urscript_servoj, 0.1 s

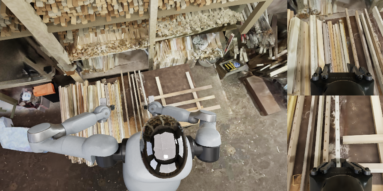R joints -38 70 -51 81 93 -20 52, 389 18 78, 32 15 -93, 15 -98 -11, 12. L joints 23 -13 63 -117 -104 11 -43, 363 309 229, 42 0 -91, 0 -100 0, 46. Camera -37 49 1579, 33 0 -94, -5 -100 -1
servoj([-0.6590, 1.2258, -0.8893, 1.4110, 1.6146, -0.3561, 0.9137]) # right
rq_move(226) # right
servoj([0.3986, -0.2239, 1.1075, -2.0506, -1.8142, 0.1960, -0.7570]) # left
rq_move(139) # left

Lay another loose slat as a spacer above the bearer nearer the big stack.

servoj([-0.6910, 1.0144, -0.8635, 1.5071, 1.6207, -0.3375, 0.6542]) # right
rq_move(255) # right
rq_move(137) # left
